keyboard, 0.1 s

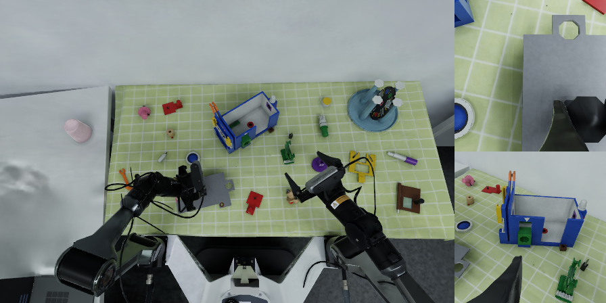R 172 763 219, -46 40 80, 85 -8 53, 100. L -138 908 189, 49 87 11, 25 -1 -97, 34. Camera 999, -5 94 33, 100 6 0

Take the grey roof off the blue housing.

L> a1 f5 s1 x12
